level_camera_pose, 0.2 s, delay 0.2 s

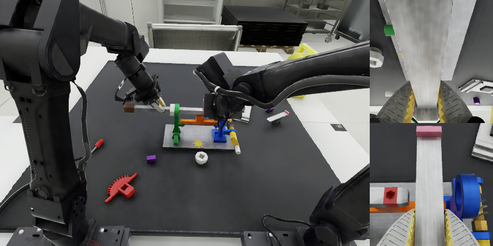R 112 361 485, 1 70 72, 100 0 -2, 20. L -61 383 518, 52 85 -1, 1 0 100, 16. Camera 522, 2 65 76, 100 -4 0
R528590371501570572600500498020 L485596379552585499501500600016

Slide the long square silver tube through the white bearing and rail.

R528591371500570572600501498000 L485596379552585499501500600000
